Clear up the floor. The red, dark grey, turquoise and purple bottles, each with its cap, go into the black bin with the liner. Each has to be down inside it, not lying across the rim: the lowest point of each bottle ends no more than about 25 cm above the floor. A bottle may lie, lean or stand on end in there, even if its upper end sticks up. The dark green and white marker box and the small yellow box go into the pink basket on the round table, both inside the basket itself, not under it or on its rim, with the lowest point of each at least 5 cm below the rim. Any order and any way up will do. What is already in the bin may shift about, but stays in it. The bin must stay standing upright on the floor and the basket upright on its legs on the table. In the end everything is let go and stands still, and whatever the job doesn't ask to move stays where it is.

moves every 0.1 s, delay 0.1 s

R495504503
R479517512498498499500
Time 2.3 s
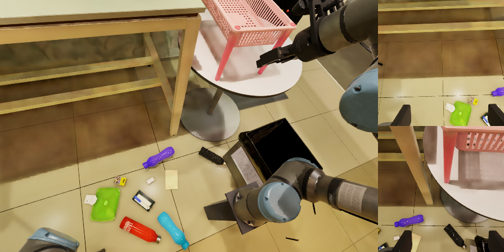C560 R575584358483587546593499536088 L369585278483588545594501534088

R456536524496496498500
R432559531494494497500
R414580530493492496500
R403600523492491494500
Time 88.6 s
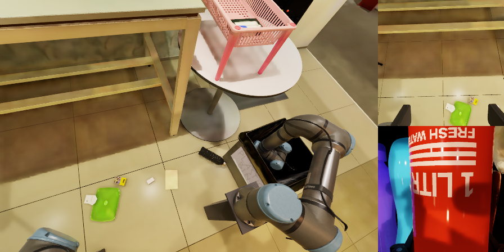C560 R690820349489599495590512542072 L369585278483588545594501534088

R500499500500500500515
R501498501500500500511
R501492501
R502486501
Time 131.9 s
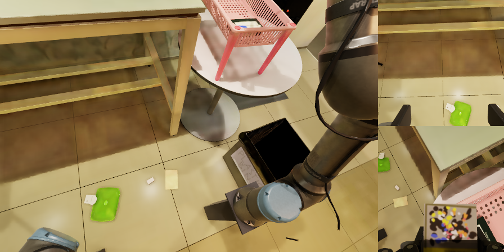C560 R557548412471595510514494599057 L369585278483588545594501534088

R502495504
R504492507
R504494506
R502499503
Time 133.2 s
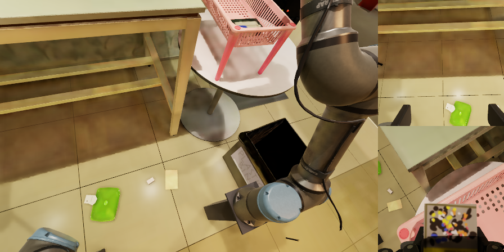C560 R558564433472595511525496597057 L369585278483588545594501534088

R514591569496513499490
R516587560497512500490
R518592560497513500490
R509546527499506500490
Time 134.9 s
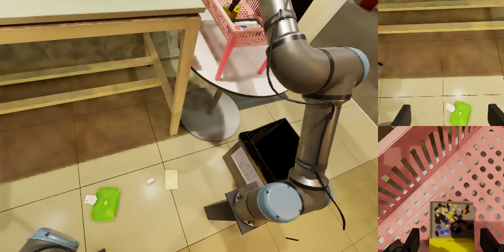C560 R565599463475596512544500590073 L369585278483588545594501534088

R509455473502500497500
R511454463502501496515
R511451460502501497515
R511455457502501496515
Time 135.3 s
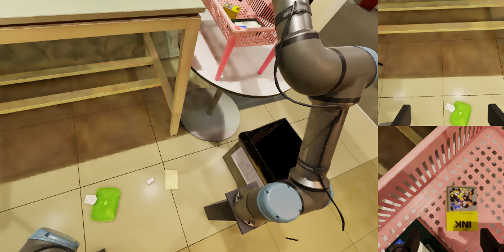C560 R568584453478597514544497590079 L369585278483588545594501534088

R511456457502500496500
R511458455502500496500
R512458454501500496500
R511461453501501495500
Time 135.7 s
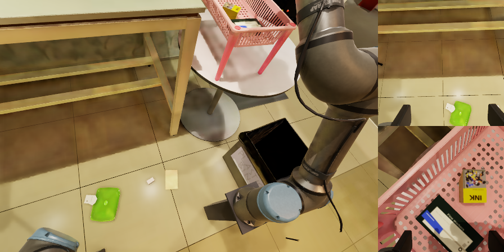C560 R573569438483597516545493589087 L369585278483588545594501534088

R512461453502501495500
R512462452502501495500
R512461452502500496500
R510465456501500496500
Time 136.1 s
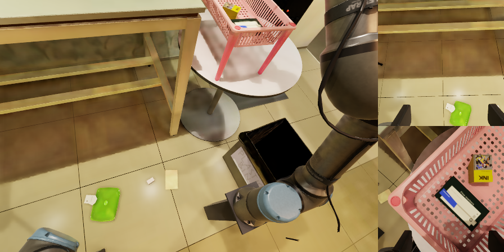C560 R577555422489598518545488589087 L369585278483588545594501534088

R510469461501500496500
R508476470501500497500
R506480475501500498500
R503488486
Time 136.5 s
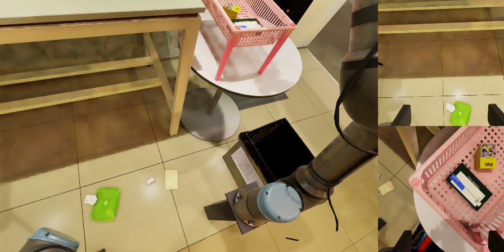C560 R581546409494598519544485588087 L369585278483588545594501534088

R501494493
R500498499
hold
hold
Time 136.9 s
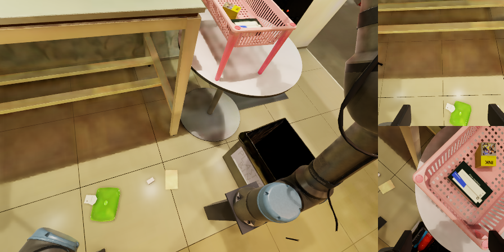C560 R581543406494598520544485588087 L369585278483588545594501534088

hold
hold
hold
hold
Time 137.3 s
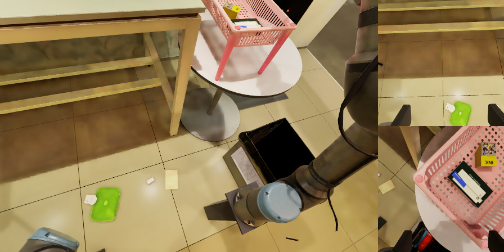C560 R581543406494598520544485588087 L369585278483588545594501534088

hold
hold
hold
hold
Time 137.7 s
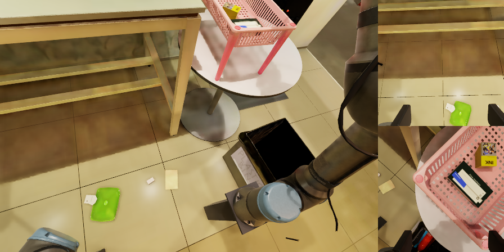C560 R581543406494598520544485588087 L369585278483588545594501534088

hold
hold
hold
hold
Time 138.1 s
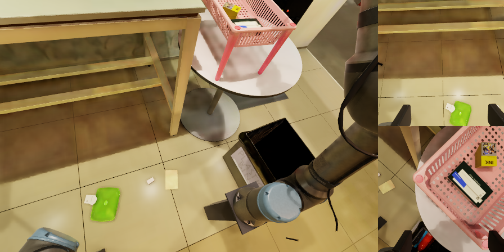C560 R581543406494598520544485588087 L369585278483588545594501534088

done
